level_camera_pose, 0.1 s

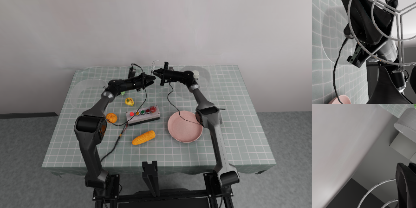R -35 717 680, -93 12 34, -23 52 -82, 4. L -36 669 583, 86 26 45, 32 -95 -7, 29. Camera 884, -2 84 54, 100 2 0
R491679420407512534477552418004 L491667396586526545532405493029

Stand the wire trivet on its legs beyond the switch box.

R491679420407512534477552418000 L491667396586526544532405493026
